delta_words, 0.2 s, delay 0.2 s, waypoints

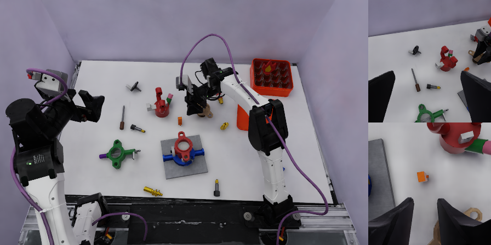R 22 862 577, -73 68 -4, 1 8 100, 30. L -273 565 425, 29 12 95, 96 -8 -28, 87. Camera 965, 0 86 51, 100 0 0

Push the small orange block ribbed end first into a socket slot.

R left 5 down 27 near 4 tipaway 3 ccw 9 tipleft 10 open 1 L right 0 tipaway 0
